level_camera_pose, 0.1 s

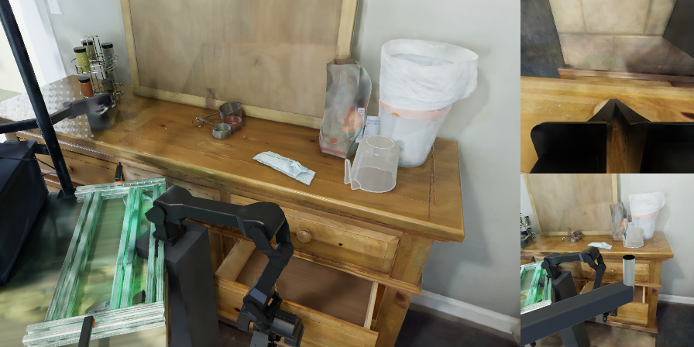R 44 973 606, 25 93 28, -91 12 40, 0. Camera 591, 0 56 83, 100 0 0
R511743401525593528409512540000

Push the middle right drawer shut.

R511743402525593528409512540000
